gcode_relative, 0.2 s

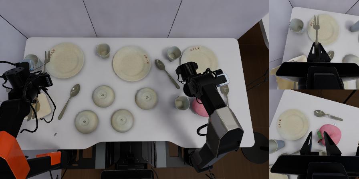R 334 -347 139, 22 -67 -71, -95 -31 0, 34. L 386 390 129, 69 9 -72, 13 -99 1, 12. Camera 152 -2 850, 23 -2 -97, 1 -100 2

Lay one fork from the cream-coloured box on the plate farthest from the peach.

T1 G91 G1 X0.0 Y0.0 Z0.0 A0.0 B0.0 C0.0 S34.1
T2 G91 G1 X17.7 Y-5.2 Z-17.1 A0.1 B-1.3 C-1.9 S0.0
